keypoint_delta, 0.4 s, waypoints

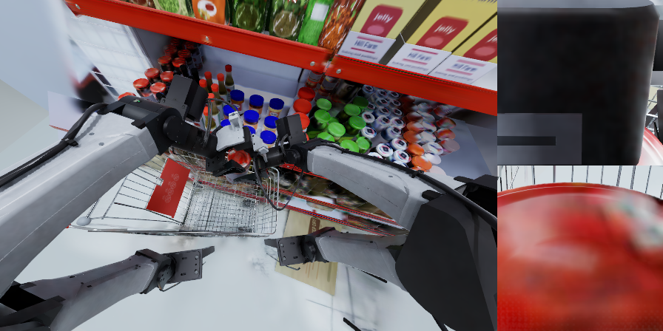R -12 400 202, -94 34 -10, -11 -1 99, 93. L -5 355 202, 72 69 9, 12 0 -99, 71. Camera 555, 5 89 45, 100 -6 0

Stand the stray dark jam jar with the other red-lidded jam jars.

R542486499505501490501508499 L405482519487500628452499530
